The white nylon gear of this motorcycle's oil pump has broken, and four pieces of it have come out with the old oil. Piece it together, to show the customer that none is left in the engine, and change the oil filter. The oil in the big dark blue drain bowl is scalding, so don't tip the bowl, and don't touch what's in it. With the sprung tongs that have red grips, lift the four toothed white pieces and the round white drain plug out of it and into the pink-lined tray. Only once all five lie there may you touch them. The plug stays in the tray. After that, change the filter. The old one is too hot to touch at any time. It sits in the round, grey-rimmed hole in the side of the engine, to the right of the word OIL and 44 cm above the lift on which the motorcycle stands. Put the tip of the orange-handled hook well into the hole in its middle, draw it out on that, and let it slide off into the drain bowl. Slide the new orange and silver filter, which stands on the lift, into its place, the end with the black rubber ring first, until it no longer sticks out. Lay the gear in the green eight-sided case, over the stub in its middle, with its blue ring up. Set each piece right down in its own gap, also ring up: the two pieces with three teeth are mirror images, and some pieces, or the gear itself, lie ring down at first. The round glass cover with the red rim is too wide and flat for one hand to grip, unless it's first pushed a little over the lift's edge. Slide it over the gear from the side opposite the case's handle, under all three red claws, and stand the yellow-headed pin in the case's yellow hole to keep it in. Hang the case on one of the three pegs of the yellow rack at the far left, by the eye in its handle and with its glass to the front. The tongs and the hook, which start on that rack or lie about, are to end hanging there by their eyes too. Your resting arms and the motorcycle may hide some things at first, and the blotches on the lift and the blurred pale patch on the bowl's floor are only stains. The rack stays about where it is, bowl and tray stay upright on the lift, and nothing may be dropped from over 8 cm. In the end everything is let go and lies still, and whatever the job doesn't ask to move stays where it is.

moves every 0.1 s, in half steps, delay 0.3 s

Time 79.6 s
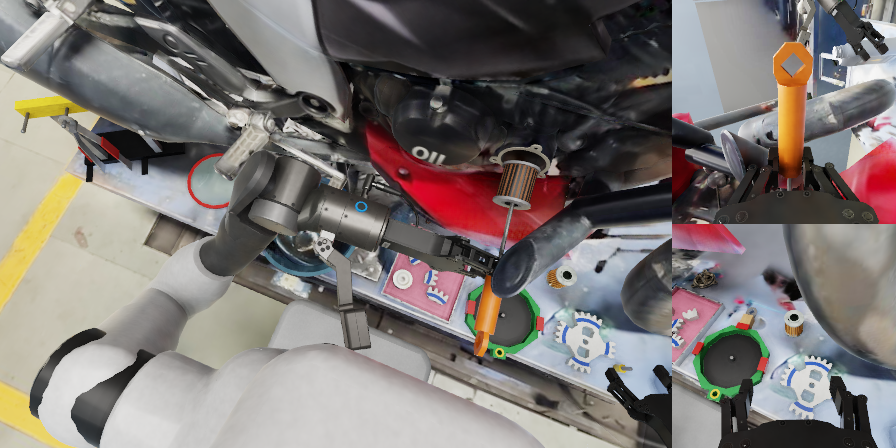C573 R621679243495558581600502505072e558653148 L549618270594506466497600509020e432668269

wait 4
L493518492501506504490
L487536485505512509490
L479564477511522516490
L471578471514530519490
L469588472515532523490
L469588472515532523490
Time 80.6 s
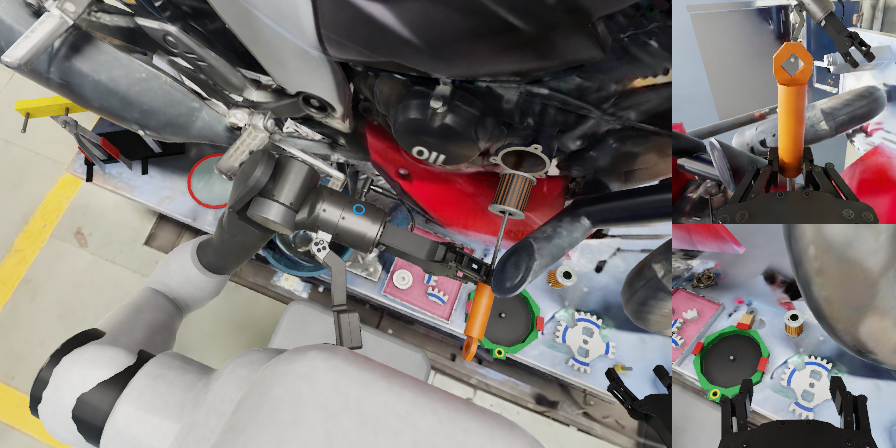C573 R621679243495558581600502505072e558653148 L546625267590512458493599513020e430666271

L467590474512528521490
L467590479512524521490e465462537
L465592487508514521490e456468521
L463592496508506519490
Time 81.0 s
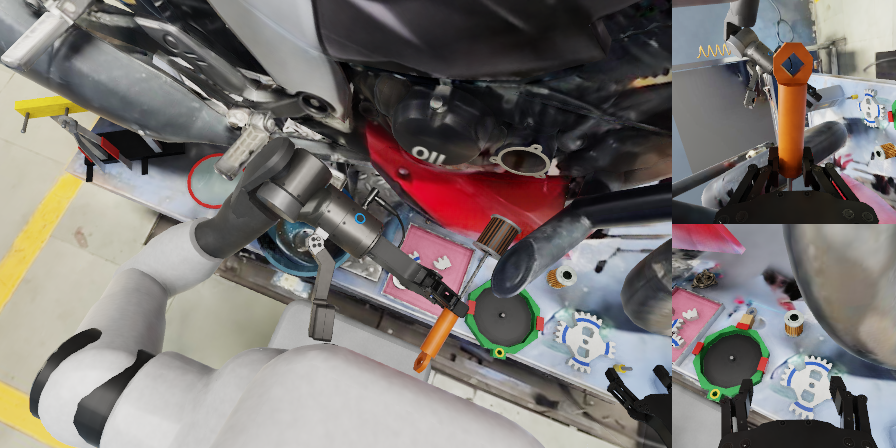C573 R621679243495558581600502505072e558653148 L539642260575530441483595526020e424661277

L462590505503492516490
L460588514498482515490
L459582523495472510490e435500421
L461576530493464506490e435498406
